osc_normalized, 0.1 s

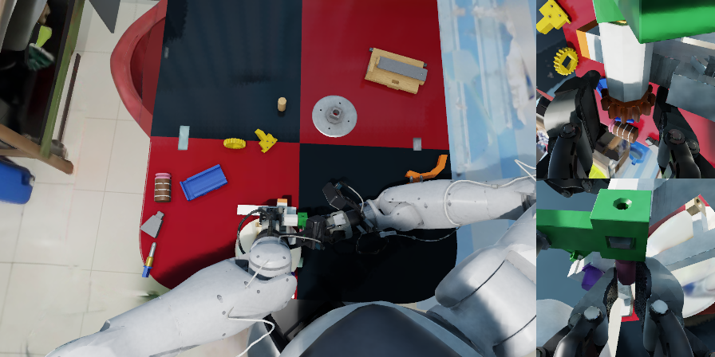R 237 -134 125, 40 91 -9, 58 -33 -74, 13. L 321 -91 154, 38 -33 -86, -65 57 -50, 41. Camera 253 -33 994, 17 -14 -97, -64 -77 0

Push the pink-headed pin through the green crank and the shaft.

[0.000, 0.000, 0.000, -0.019, -0.005, 0.003, 1.00, 0.000, 0.000, 0.000, 0.000, 0.000, 0.000, 0.99]
